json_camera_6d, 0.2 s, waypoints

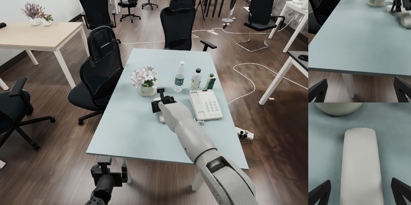R 40 23 967, -14 8 99, 98 -16 15, 79. L -169 255 645, 3 -37 93, 100 0 -4, 89. Base. Camera 734, 0 -71 -70
{"right": {"position": [0.040, 0.023, 0.967], "rotation": [-0.167, -0.984, 0.052, 0.976, -0.158, 0.152], "gripper": 0.079}, "left": {"position": [-0.169, 0.255, 0.645], "rotation": [-0.014, -0.931, -0.365, 0.999, 0.000, -0.038], "gripper": 0.089}, "base": [0.000, 0.000, 0.000]}

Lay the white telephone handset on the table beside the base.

{"right": {"position": [0.035, 0.016, 0.956], "rotation": [-0.165, -0.986, 0.029, 0.974, -0.159, 0.159], "gripper": 0.080}, "left": {"position": [-0.169, 0.255, 0.645], "rotation": [-0.014, -0.931, -0.364, 0.999, 0.000, -0.038], "gripper": 0.089}, "base": [0.000, 0.000, 0.000]}
